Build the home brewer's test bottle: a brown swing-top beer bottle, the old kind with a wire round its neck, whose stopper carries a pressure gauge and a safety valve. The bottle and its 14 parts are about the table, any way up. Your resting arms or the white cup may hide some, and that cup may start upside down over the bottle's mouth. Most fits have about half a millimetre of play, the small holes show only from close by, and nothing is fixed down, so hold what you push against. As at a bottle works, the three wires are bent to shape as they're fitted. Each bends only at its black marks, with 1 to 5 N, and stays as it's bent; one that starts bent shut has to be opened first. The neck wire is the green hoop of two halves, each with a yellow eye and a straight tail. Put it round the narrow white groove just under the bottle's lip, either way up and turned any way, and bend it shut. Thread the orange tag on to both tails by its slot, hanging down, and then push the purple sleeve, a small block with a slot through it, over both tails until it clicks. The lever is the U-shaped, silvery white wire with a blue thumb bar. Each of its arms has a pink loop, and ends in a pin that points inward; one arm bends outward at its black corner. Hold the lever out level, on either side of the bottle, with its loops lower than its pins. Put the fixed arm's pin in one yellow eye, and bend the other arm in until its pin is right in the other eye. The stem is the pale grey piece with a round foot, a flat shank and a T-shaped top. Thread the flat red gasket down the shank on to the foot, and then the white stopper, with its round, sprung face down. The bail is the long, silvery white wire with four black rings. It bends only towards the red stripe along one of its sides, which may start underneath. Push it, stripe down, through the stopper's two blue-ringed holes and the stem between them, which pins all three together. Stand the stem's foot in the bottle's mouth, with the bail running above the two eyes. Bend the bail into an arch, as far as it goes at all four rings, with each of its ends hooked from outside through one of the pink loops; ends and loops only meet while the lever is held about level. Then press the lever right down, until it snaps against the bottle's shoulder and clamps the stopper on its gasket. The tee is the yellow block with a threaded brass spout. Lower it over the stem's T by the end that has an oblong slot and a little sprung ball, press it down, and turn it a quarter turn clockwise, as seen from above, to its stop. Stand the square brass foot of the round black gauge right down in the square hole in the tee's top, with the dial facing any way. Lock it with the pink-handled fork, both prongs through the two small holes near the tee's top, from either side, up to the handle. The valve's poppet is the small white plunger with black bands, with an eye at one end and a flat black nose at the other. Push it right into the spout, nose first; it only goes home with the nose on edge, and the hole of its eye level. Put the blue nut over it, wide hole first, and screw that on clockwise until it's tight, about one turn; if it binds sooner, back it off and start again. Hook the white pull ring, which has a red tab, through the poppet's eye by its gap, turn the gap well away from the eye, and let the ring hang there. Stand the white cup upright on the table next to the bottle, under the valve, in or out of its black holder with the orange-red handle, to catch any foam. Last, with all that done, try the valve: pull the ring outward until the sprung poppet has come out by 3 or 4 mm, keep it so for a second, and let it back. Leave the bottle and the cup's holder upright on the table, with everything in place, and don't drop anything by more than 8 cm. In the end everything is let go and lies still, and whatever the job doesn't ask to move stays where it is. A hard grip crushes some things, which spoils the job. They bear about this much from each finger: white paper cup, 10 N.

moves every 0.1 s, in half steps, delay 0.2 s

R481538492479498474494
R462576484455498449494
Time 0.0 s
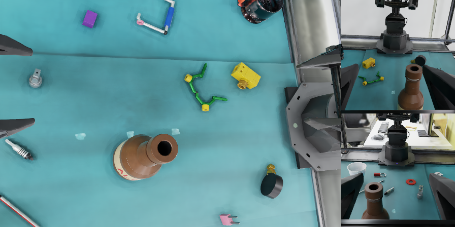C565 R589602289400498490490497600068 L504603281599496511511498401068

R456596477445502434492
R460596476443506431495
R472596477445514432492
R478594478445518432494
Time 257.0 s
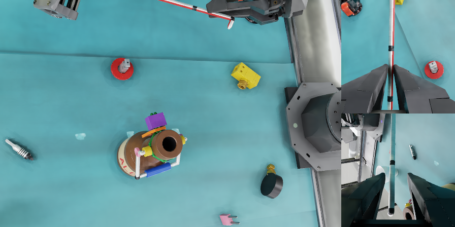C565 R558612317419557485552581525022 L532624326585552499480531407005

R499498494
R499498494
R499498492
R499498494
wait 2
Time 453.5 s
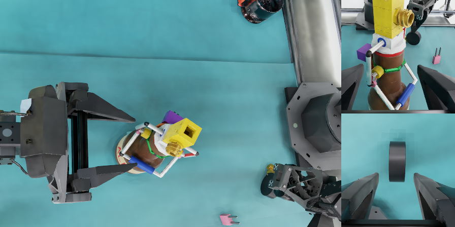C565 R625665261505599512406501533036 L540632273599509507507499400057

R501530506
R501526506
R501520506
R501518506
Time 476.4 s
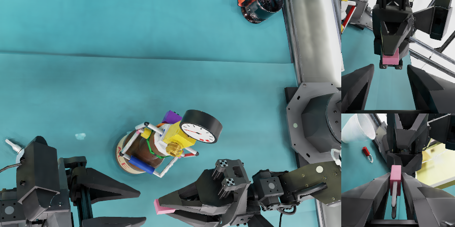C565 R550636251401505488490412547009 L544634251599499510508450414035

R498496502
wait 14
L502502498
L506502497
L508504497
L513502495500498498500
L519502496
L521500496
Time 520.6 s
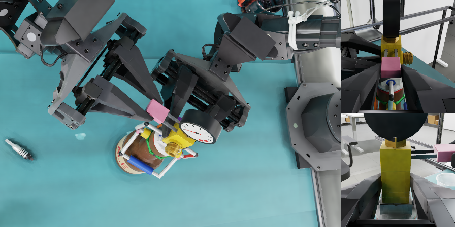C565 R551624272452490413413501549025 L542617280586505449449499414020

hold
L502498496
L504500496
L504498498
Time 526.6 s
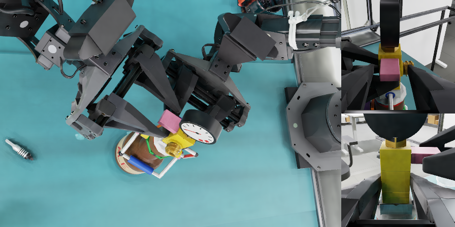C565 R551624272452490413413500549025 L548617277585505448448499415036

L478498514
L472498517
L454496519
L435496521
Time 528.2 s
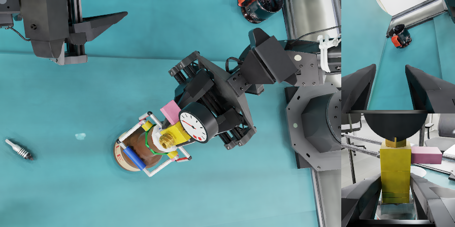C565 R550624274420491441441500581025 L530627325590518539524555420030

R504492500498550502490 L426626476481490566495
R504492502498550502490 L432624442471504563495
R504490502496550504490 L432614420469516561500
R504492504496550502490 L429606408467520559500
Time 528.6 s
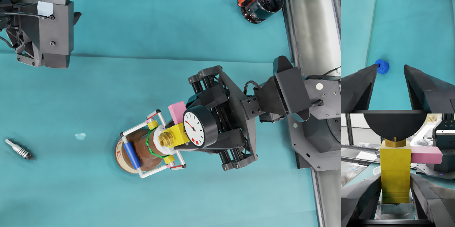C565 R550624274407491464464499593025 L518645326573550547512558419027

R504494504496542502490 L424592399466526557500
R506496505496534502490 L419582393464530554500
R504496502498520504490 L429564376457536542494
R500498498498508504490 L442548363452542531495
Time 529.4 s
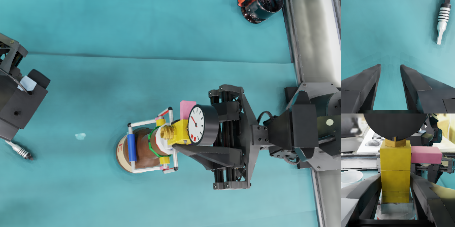C565 R551624276401490497497501600025 L498669288542590489453512413019

R499498494 L492504479492502503500
R499498494 L493506489
R501498494 L491506489
R501498494 L493506489
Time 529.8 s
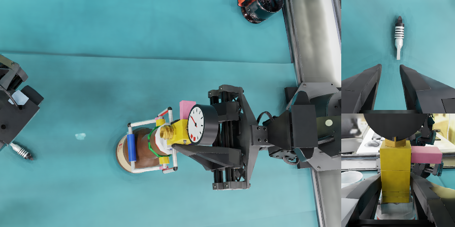C565 R550624276401490497497501600025 L497668280543587476446503416019

R499498494 L495506493
R498498496 L496504496
R500498496 L496504498
L498504500
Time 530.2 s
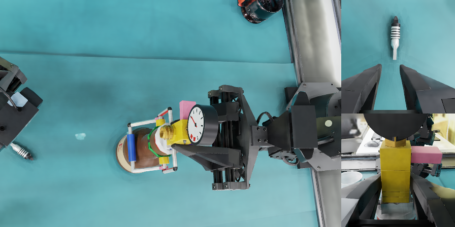C565 R550624275401490498498501600025 L497668279542587474445502416019

hold
hold
hold
hold
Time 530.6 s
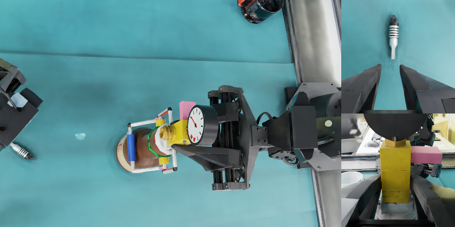C565 R550624275401490498497501600025 L497669279541587474445501416019

L502506496
L507512495
L509516493498502498500
L509518493
L509518495
L507518493498502500500
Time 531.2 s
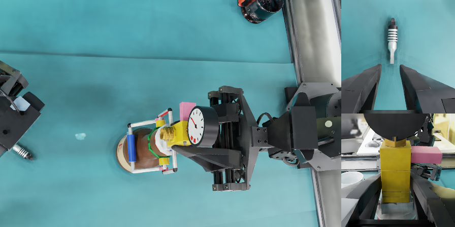C565 R550624275401490497497501600025 L498671278541587473445500416019

L506512497
L504512496
L506510497
L507510495
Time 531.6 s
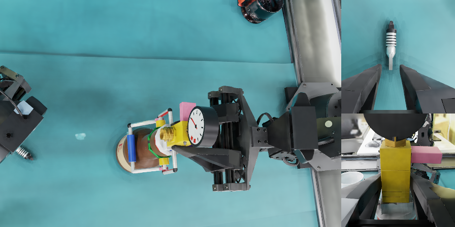C565 R550624275401490497497501600025 L499674277541587472444499417019

L507512495
L507512495
L504510496
L502506498
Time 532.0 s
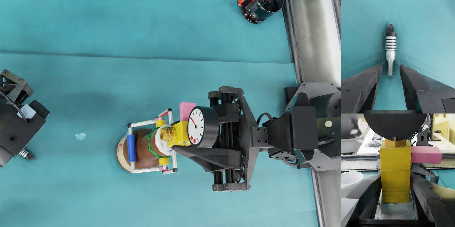C565 R550624275401490497497501600025 L500676276541587472444499417019

hold
hold
hold
hold
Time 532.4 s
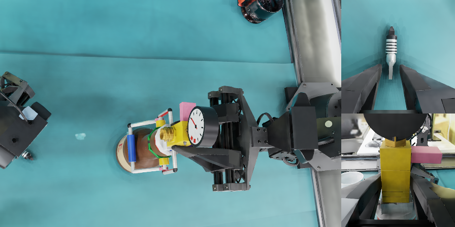C565 R550624275401490497497501600025 L500677276541587472445499417018

L500500500500502500482
L500500500500502500482
L498500500500502500493
L498500500500502500495
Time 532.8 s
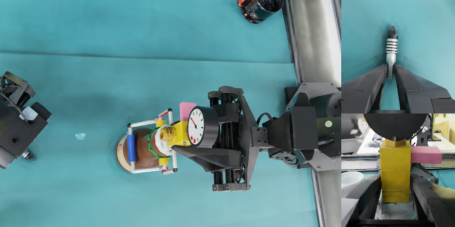C565 R550624275401490497497501600025 L501677276542587472445500417006

L498502500498500500495
L500500500500500500495
hold
hold
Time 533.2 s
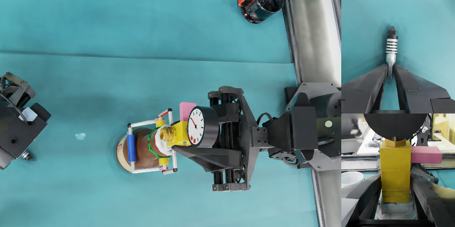C565 R550624275401490497497501600025 L501677276542586472444500417006

hold
hold
L500500502500500500514
L500500500500500500510
L500500502500500500506
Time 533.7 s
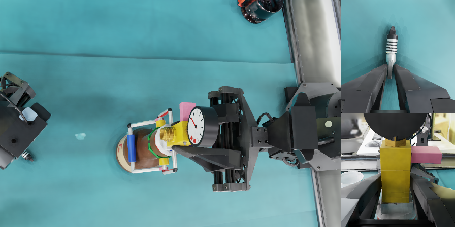C565 R550624275401490497497501600025 L500677275542586472444500417007

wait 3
L500500504
L497500506
L495500506
L493502507
L495502508
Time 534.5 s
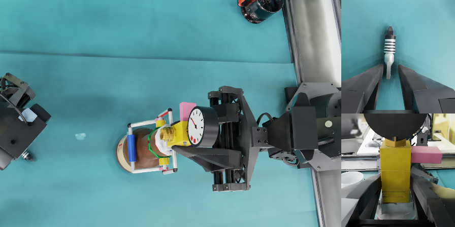C565 R550624275401490497497501600025 L500677275541586471443499418015

L495500506
L496500504
L496500504
L496502502
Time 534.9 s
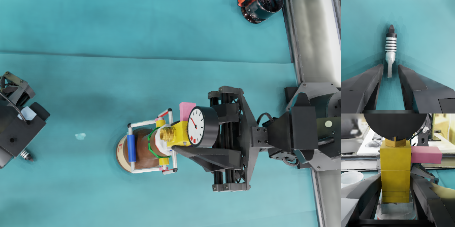C565 R550624275401490497497501600025 L500677276541586471443500418015

L496500504
hold
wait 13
L500500498500500500485
L502500498500500500485
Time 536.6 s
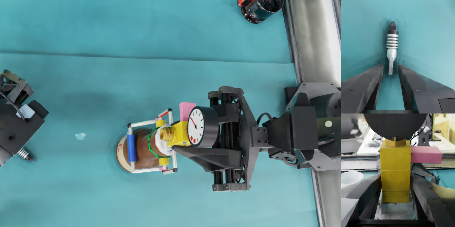C565 R550624275401490497497501600025 L500677276541586471443500418015

hold
hold
hold
hold
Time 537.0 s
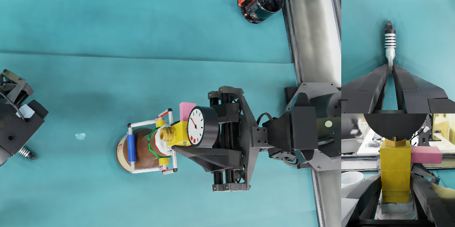C565 R550624275401490497497501600025 L500677276542586472444500417003

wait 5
L500480500
L500458500
L504440500
L512432505505502494498
L513450505505502494498
L513470505505504494498
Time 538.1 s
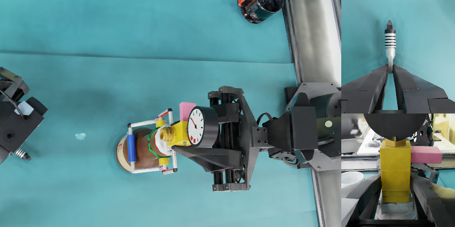C565 R550624275401490497497501600025 L498671276539587471445497417003

L514482503503504494498
L516484504501502494498
L517484506501500494498
L517484506503500492498
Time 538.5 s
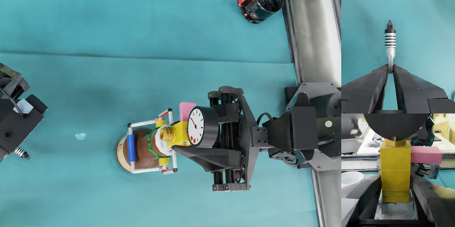C565 R550624275401490497497501600025 L497668276539588471444497417003

L512488503
L508492503
L506496503
L502498500
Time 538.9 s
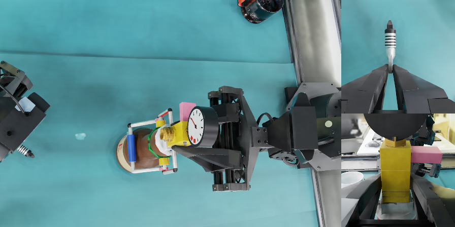C565 R550624275401490497497501600025 L499667276541587472444499417003

hold
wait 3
L534466498497490508498
L567432495495480513498
L585406491498474514498
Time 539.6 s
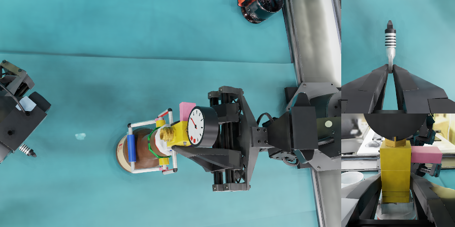C565 R550624275401490497497501600025 L500665277541587472445499416003

L585400493504470515498
L583388497509462511498
L584376501511454507498
L576378502512452499498
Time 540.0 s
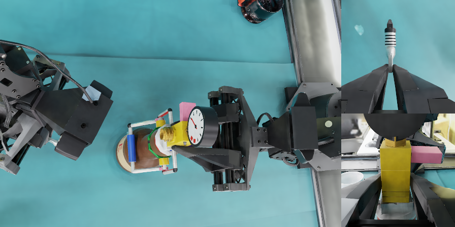C565 R550624275401490497497501600025 L514649275539590478463493407003

L568382503513454493498
L548414505511466493498
L536438506509476493498
L527468507506488497498
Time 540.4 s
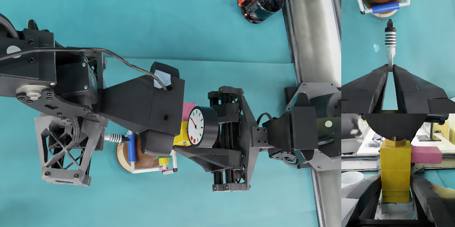C565 R550624275401490497497501600025 L527629274542591494492497400003

L523484507504494498498
L515494506
L510494505
L506496505
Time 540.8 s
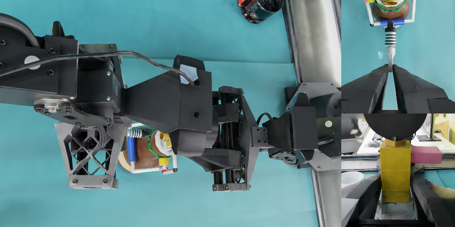C565 R550624275401490497497501600025 L531623274543590499500499400003

L506496503
L506496505
L504496502
hold
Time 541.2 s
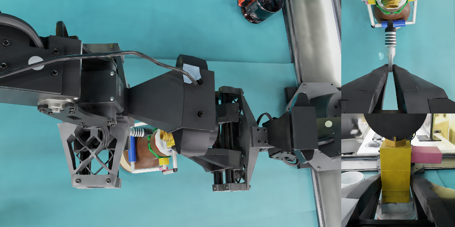C565 R550624275401490497497501600025 L531623275544590500501499400003

hold
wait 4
L504500498500502496507
L506500499
L506500499502500496500
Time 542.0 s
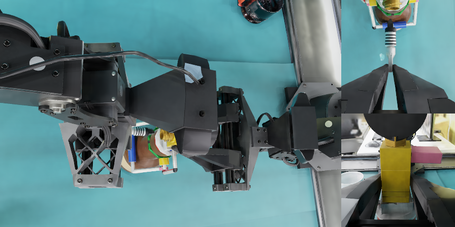C565 R550624275401490497497501600025 L532623275544590500501500400003

L504502498502500496500
hold
L500504500
L498506500
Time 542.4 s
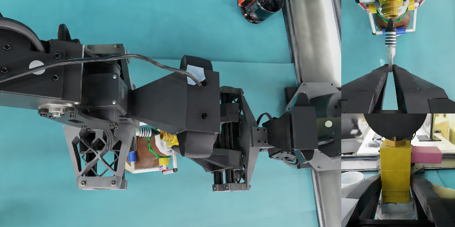C565 R550624275401490497497501600025 L533622274547588501500501400003

L500506500
L504506500
L506504501
L508502501
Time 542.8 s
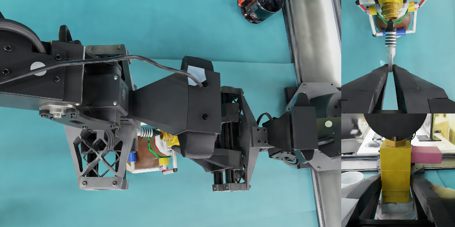C565 R550624275401490497497501600025 L534622274547588501501501400003

L508500501
L508500501
L508498501
L508500501
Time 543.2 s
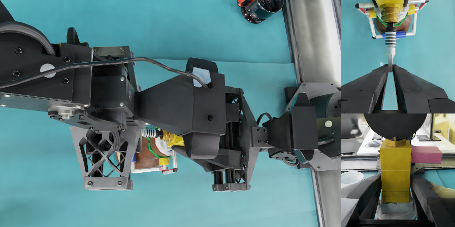C565 R550624275401490497497501600025 L535623274547588501501501400003

L508500501
L508500501
L508500501
L504498500
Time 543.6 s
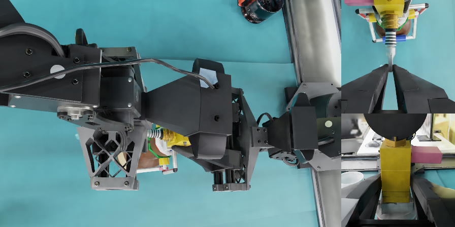C565 R550624275401490497497501600025 L537623274547588501501501400003

hold
hold
hold
hold
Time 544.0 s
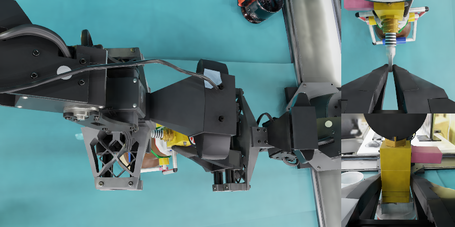C565 R550624275401490497497501600025 L538623275547588501501501400003

hold
L502500500
L504500500
L506500501
L508498501500500498500
L508498501
L508500501
L508500501
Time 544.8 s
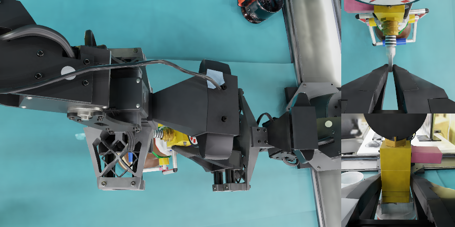C565 R550624275401490497497501600025 L538623275547588501501501400003

L510498499
L510498501500498496500
L508500501
L508500501
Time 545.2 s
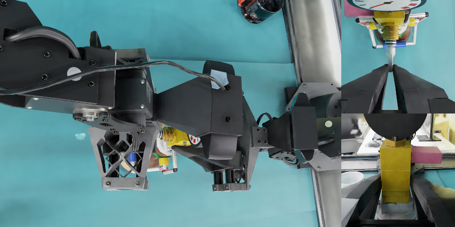C565 R550624275401490497497501600025 L540623275547588501501501400003

L508500501
L508500501
L504498500
hold
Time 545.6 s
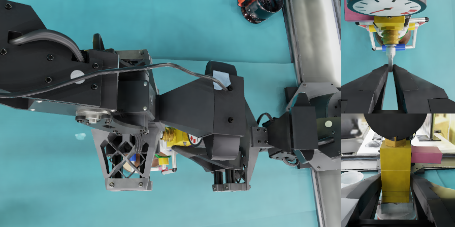C565 R550624275401490497497501600025 L541623275548588501501501400003

hold
L504498500
L506498501
L504498500
hold
L504498502
L504498502
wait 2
L502500500500500500514
L502500500500500500513
L502500502500500500508
